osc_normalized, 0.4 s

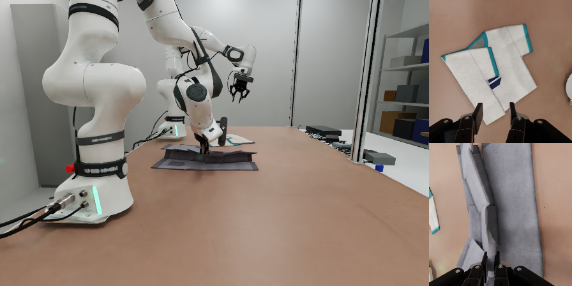R 256 -125 80, 4 68 -74, -6 -73 -68, 12. L 413 474 273, -26 0 -97, -97 -2 26, 39. Camera 331 -1159 340, -4 98 -21, 100 4 0

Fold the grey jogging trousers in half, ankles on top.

[-0.003, -0.003, -0.005, 0.008, -0.008, 0.005, 0.34, 0.000, 0.000, 0.000, 0.000, 0.000, 0.000, 0.11]
